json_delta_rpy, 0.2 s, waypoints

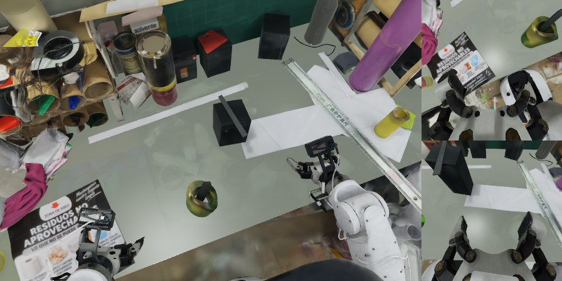R 440 -358 144, 89 0 -45, 2 -100 4, 115. L 377 214 211, 59 -20 -78, -40 -91 -7, 120. Camera 201 30 990, 40 -15 -91, -34 -94 0

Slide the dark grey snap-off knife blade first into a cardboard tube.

{"right": {"position": {"x": -4.5, "y": -23.8, "z": -4.5}, "rotation": {"roll": -0.4, "pitch": -1.5, "yaw": -1.9}, "grip": 0.90}, "left": {"position": {"x": 7.6, "y": -20.8, "z": 5.2}, "rotation": {"roll": 2.6, "pitch": 1.5, "yaw": -0.9}}}
